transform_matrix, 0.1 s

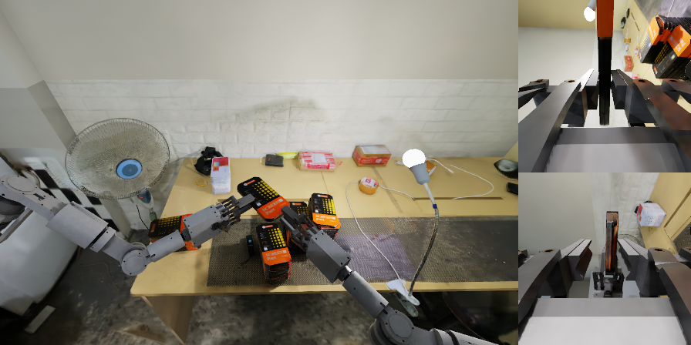R 521 -81 390, 81 58 1, 2 0 -100, 33. L 585 32 378, 60 -80 -1, -3 0 -100, 14. Base. Camera 103 0 920, 76 0 -65, 0 -100 0
right matrix: 0.582 0.015 0.813 0.521 -0.813 -0.003 0.582 -0.081 0.011 -1.000 0.010 0.390; gripper: 0.033
left matrix: -0.803 -0.029 0.595 0.585 -0.595 -0.004 -0.803 0.032 0.025 -1.000 -0.014 0.378; gripper: 0.014
base: 0.000 0.000 0.000

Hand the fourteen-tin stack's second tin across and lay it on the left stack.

right matrix: 0.582 0.015 0.813 0.502 -0.813 -0.003 0.582 -0.095 0.011 -1.000 0.010 0.408; gripper: 0.034
left matrix: -0.803 -0.029 0.595 0.579 -0.595 -0.004 -0.803 0.041 0.025 -1.000 -0.014 0.396; gripper: 0.000
